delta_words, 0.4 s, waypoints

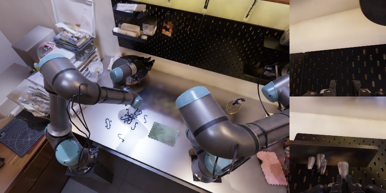R 678 635 604, 21 67 71, -96 0 29, 10. L 44 755 804, 67 27 69, -72 1 70, 31. Camera 1038, 0 83 56, 100 0 0

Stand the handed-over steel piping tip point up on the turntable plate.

R right 0 tipaway 0 close 10 L right 143 up 92 near 90 tipaway 1 cw 17 tipright 1 close 1
